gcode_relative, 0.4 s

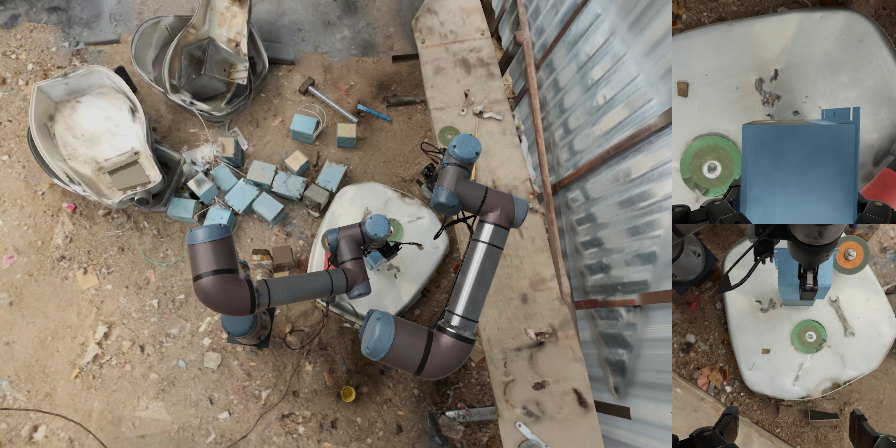R 446 -279 424, -1 0 -100, 71 71 -1, 88. L 320 -114 168, 6 -3 -100, -72 70 -6, 79. Camera -58 -27 1615, 30 4 -95, 13 -99 0

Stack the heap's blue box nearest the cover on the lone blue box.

T1 G91 G1 X0.0 Y0.0 Z0.0 A0.0 B0.0 C0.0 S87.4
T2 G91 G1 X-0.2 Y-0.2 Z-1.0 A0.0 B0.0 C0.0 S38.4
